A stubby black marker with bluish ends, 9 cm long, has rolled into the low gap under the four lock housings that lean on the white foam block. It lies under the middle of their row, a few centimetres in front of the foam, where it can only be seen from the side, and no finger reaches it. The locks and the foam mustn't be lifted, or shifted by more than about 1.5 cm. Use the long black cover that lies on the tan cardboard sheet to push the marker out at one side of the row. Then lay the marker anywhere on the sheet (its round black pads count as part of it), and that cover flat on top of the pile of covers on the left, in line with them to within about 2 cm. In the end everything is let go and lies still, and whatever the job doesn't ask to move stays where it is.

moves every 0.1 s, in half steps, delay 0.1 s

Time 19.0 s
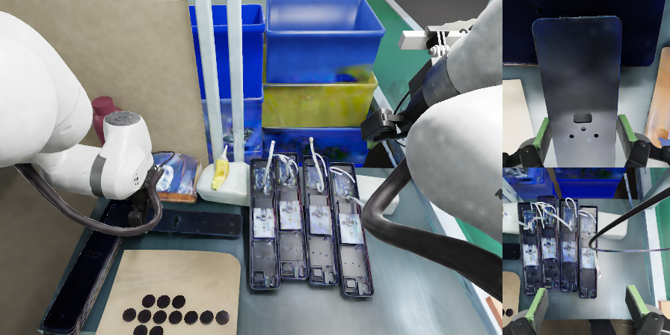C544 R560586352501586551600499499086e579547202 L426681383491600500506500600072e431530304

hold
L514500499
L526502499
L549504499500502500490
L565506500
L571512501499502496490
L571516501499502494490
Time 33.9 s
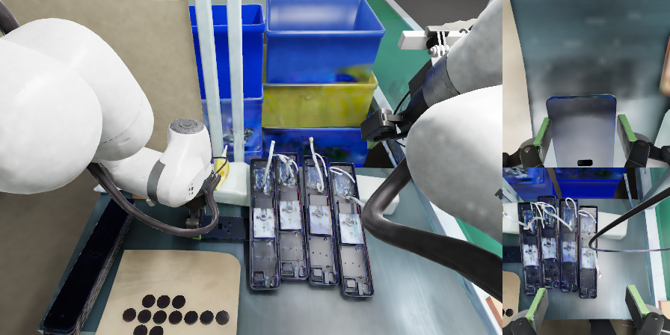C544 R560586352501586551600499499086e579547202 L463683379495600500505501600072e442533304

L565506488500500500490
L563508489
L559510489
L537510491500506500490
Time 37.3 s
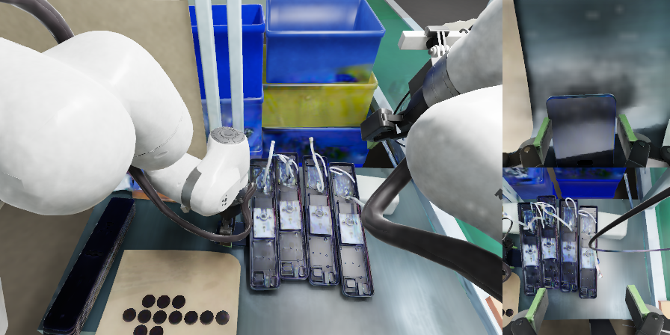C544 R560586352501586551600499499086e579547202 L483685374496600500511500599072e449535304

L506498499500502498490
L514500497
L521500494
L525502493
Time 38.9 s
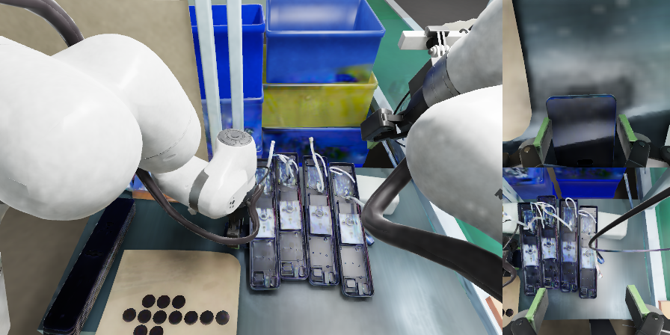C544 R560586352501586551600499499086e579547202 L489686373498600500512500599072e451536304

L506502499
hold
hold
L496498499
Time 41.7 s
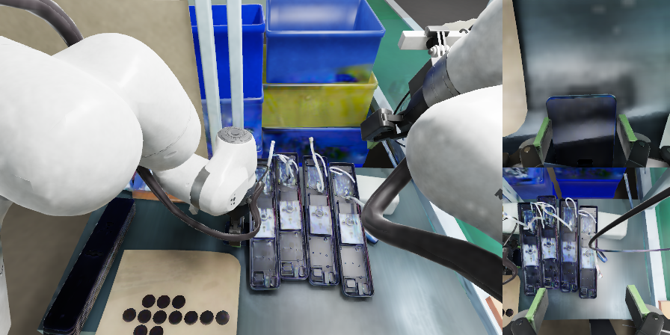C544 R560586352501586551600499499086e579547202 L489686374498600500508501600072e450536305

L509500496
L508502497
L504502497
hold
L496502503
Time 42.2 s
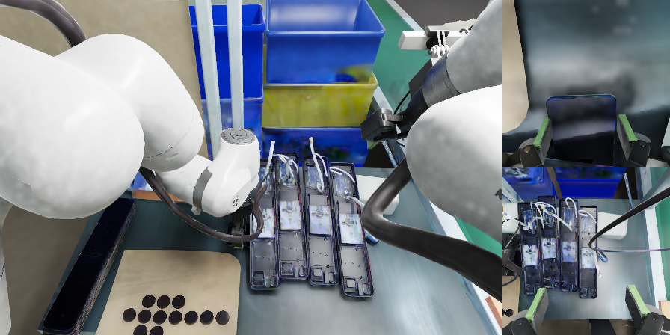C544 R560586352501586551600499499086e579547202 L491686373498600500509500600072e451536305

L494502503
L494502503
L494502503
L494502503
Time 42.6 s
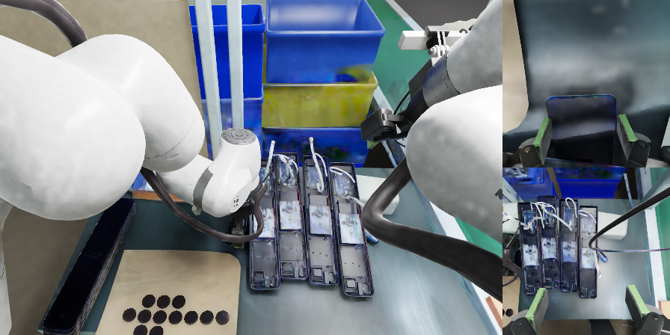C544 R560586352501586551600499499086e579547202 L491685373498600500509500600072e451536304

L496502503
hold
hold
hold
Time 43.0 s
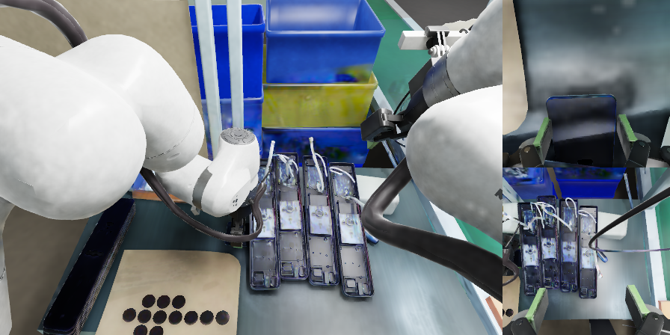C544 R560586352501586551600499499086e579547202 L490686373498600500509500600072e451536305

L496498501
L494496501
L484494501
L474492503500500502490
L462490503
L452488503
L440486503498500502490
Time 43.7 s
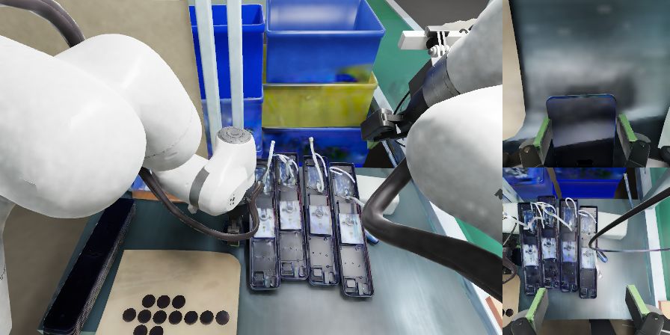C544 R560586352501586551600499499086e579547202 L486686375497600500508500600072e450536305

L427484503
L419480502
L415478501500500502490
L415476501
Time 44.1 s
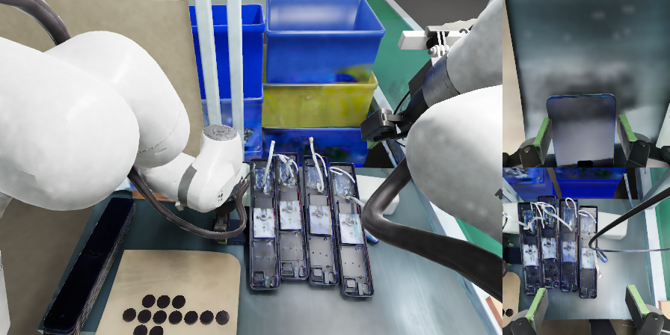C544 R560586352501586551600499499086e579547202 L478686377495600500508500600072e448536305

L417476501500500502490
L413478500
L408482498
L404484495500500498490
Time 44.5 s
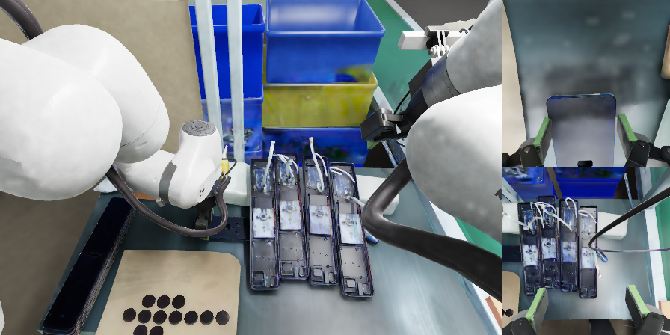C544 R560586352501586551600499499086e579547202 L466685380494600500506500600072e444534305

L401486494
L401486494
L403484493500500498490
L406484495
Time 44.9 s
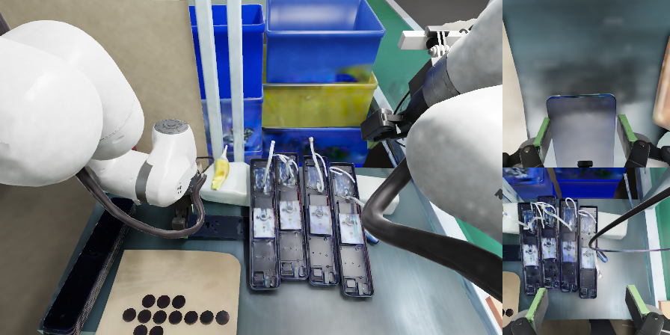C544 R560586352501586551600499499086e579547202 L451685381494600500505501600072e440533306

L408484494500498498490
L418488495
L428494493501498494490
L442498492501500492490
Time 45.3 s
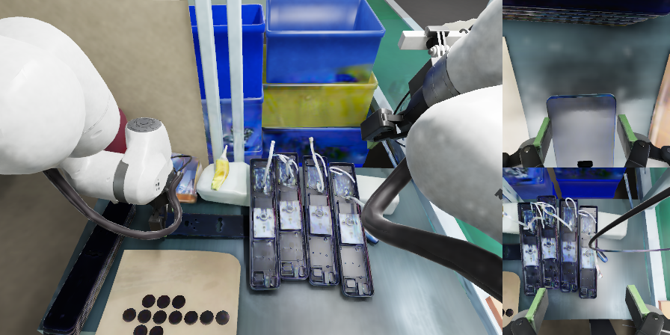C544 R560586352501586551600499499086e579547202 L437685382493600500504501600072e435533307

L452504491500498490490
L466506492500500490490
L481510495501500492490
L495514497501502492490
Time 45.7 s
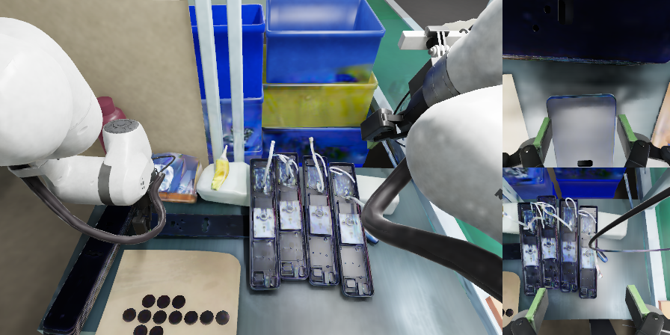C544 R560586352501586551600499499086e579547202 L428686382496600500503500600072e432533308

L504516499501502492490
L506516501499502492490
L506516501499504494490
L506512501499504494490
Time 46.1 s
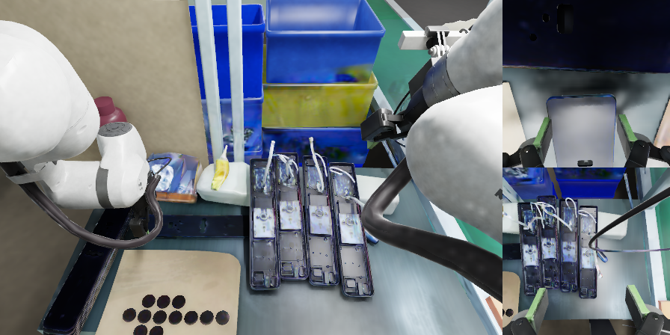C544 R560586352501586551600499499086e579547202 L427688382498600500503500600072e430533310

L507508503
L506506501499504496515
L506504501499504496515
L509498496499502496515
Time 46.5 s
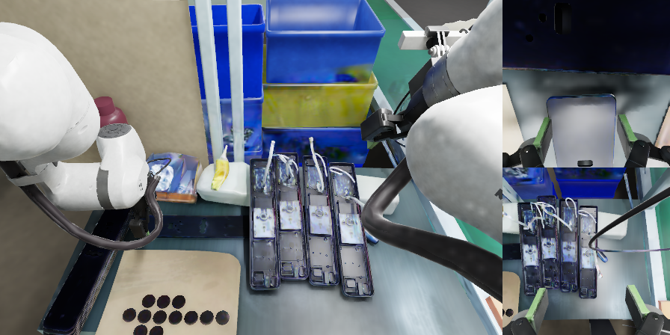C544 R560586352501586551600499499086e579547202 L427688382499600500504500600076e430534310

L511492494499502496506
L526486489
L542482484
L562482481
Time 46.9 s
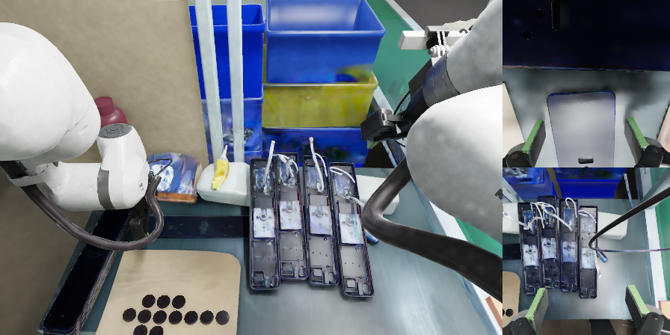C544 R560586352501586551600499499086e579547202 L428688382499600500505500600086e430534310

L571484477498496498500
L563486476
L557490476498494498500
L547492477
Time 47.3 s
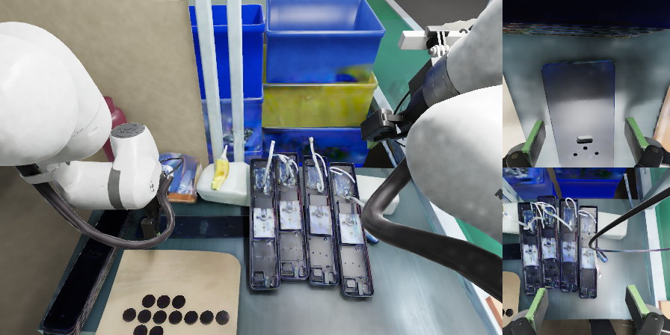C544 R560586352501586551600499499086e579547202 L436688382500600501506499600086e433534309

L541494478
L533494482
L529496482
L528498485
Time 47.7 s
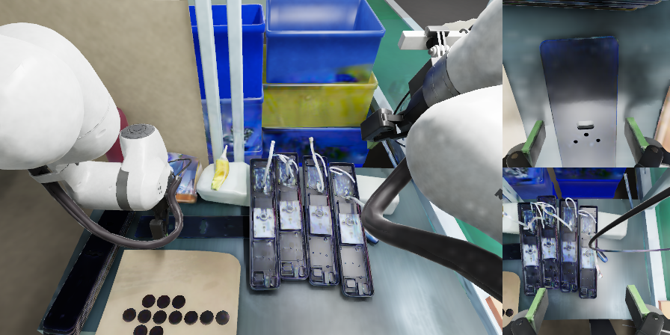C544 R560586352501586551600499499086e579547202 L441688381500600501506499600086e434534309

L526502487
L522502488
L519504491
L513508492
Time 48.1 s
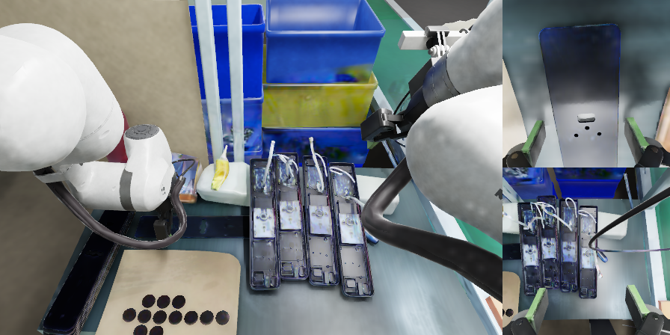C544 R560586352501586551600499499086e579547202 L443688381500600501506499600086e435534309

L511510492
L511512494
L511510494
L511506496
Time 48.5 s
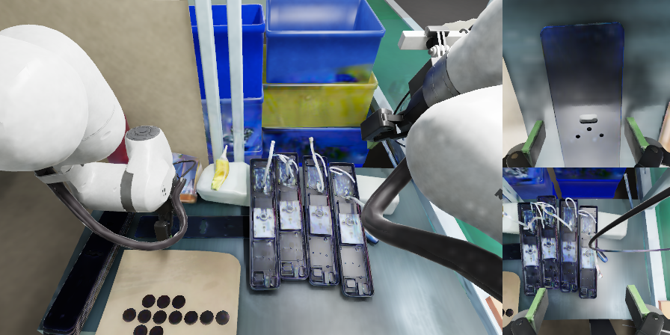C544 R560586352501586551600499499086e579547202 L443689380500600500506500600086e435534309

L512504498
L512502498
L512502498
L510502498
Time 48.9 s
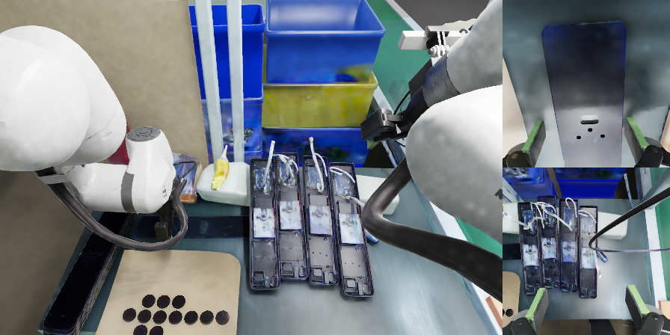C544 R560586352501586551600499499086e579547202 L444689380500600500505500600086e435534309

L508502499
hold
hold
hold
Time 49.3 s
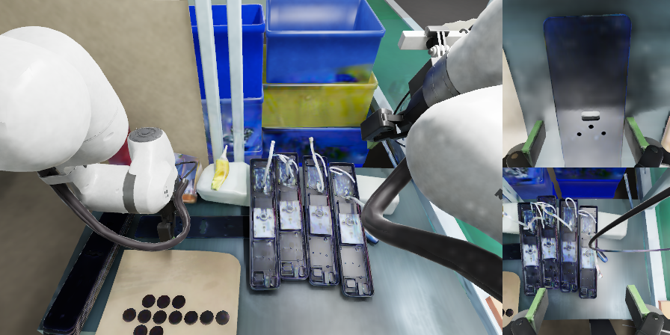C544 R560586352501586551600499499086e579547202 L445689380500600500503500600086e436534309

hold
L499490506
L499480508
L500478510500498500500
L499480508
L496484503
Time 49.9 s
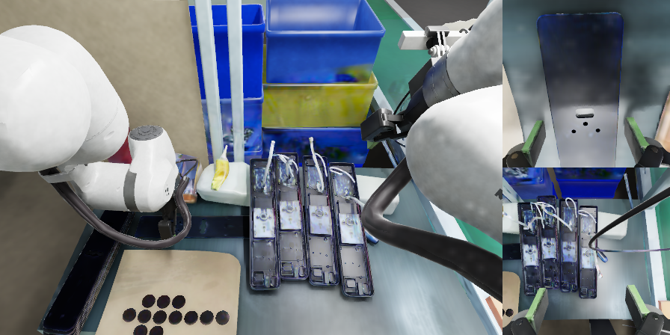C544 R560586352501586551600499499086e579547202 L445688381501600501503499600086e436534309

L496490499
L493494495
L493500493
L493502493
L493506493
L493508493
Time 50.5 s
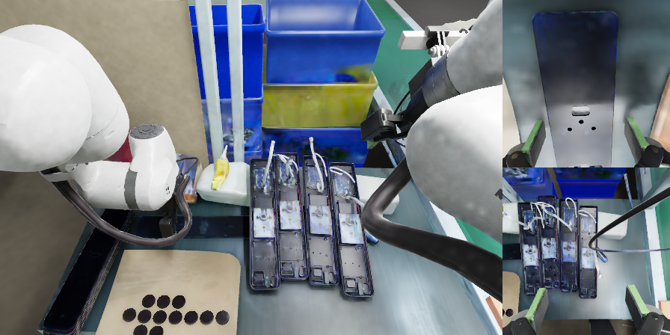C544 R560586352501586551600499499086e579547202 L446688382501600501502499600086e436534310

L493508495
L495506497
L496502499
hold
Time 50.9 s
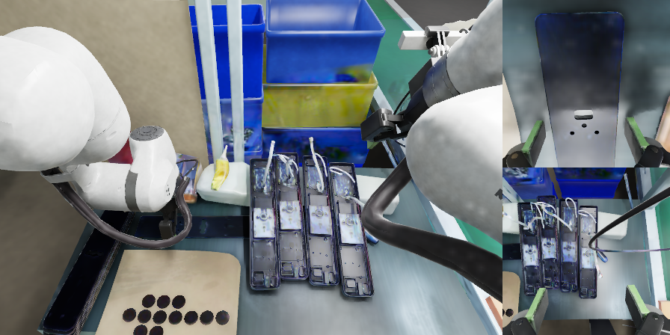C544 R560586352501586551600499499086e579547202 L445689381501600500502500600086e436535310

hold
hold
hold
L496500499
L496500499
L496500499
L496500499
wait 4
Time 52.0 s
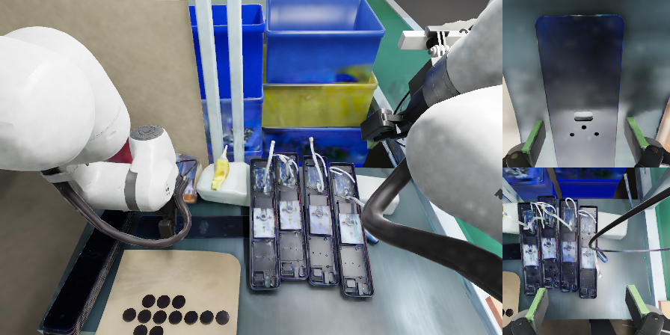C544 R560586352501586551600499499086e579547202 L445689382500600500502500600086e436535310

hold
R504506501498506500500 L500500500500500500495
R506510501496510499500 L500500500500500500495
R515524503490524500489 L500500500500500500493
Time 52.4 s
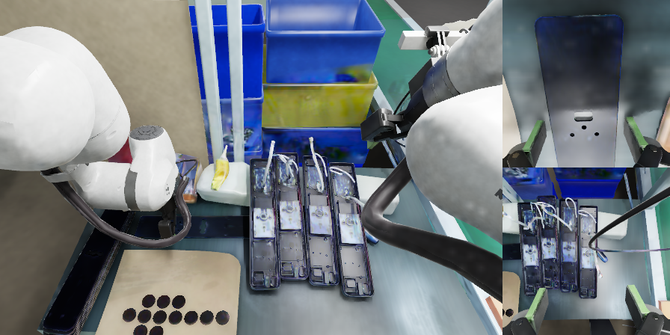C544 R560586352501586550600499499086e578546202 L445689382500600500502500600083e436535310

R525536504484536499489
R533546504480546500479 L500500500500500500493
R536548508476550500487
R536548510474552501476 L500500500500500500480
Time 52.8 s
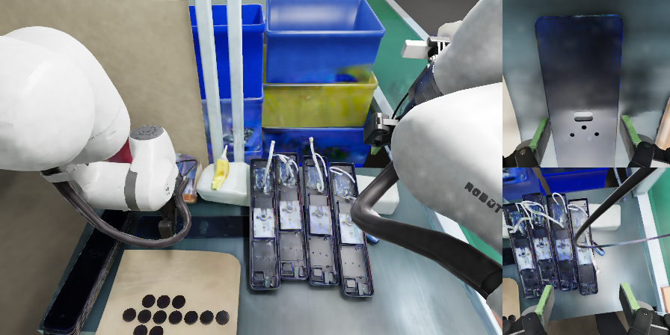C544 R563591352508589545599499484069e574544205 L445689382500600500503500600075e436535310

R534548510474554503486 L500500498500500500483
R530548511474554505488 L500490498498500502485
R530548509475554507495 L500480498499500506485
R528548507475554509500 L500466498499500508485
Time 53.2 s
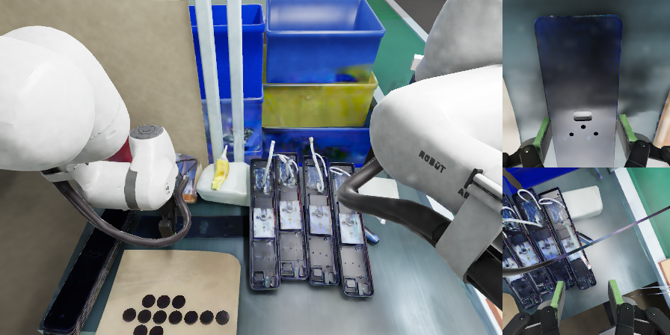C544 R569599353516593532591498459050e566538213 L445689382500600500503500600072e436535310

R526546508475554511500 L502454498502498510490
R524546508476554514500 L502444498502498510490
R524546508476554514500 L501436496502498510490
R524548508477554516500 L499440496502498512490
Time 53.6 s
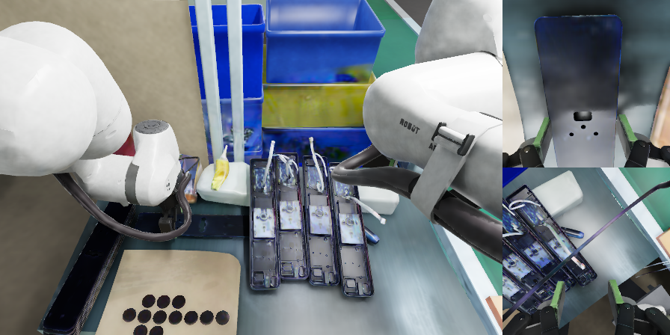C544 R574607354518597515576496435050e561531224 L445685382496600499504502600072e437533307

R522548508479554516500 L495448497503496514490
R522548508479554518500 L485460497504496513490
R522548508481554520500 L477470498504496511490
R522546508481554520500 L457474498504496509490
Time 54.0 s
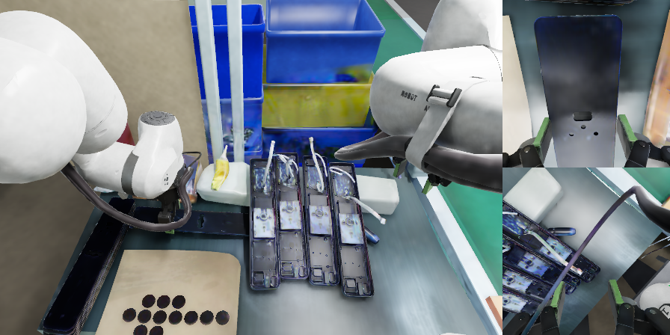C544 R578614355513599505560496420050e561526234 L443681382491600499504502600072e437531304

R521546506484554521500 L440476497503496508490
R519546507484552521500 L430476496503498506490
R521546506486552523500 L426476493
R522546508486552525500 L433472490502500498490
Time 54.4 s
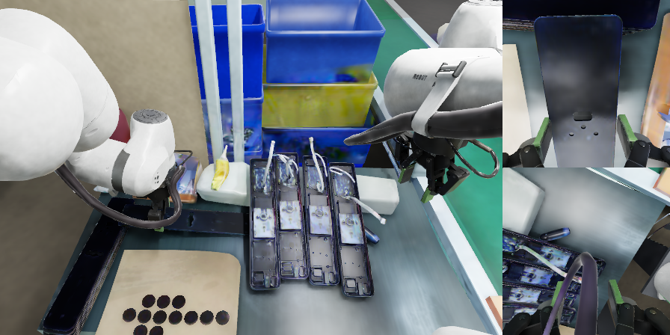C544 R582621356504600496538495408050e562523244 L435680383487599499502502600072e436531304

R524546510488554525500 L439466489503500491490
R525546512490554524500 L464452490502502479490
R525548514494554523500 L486442488503500469490
R523548516496554525500 L502450487503502473490
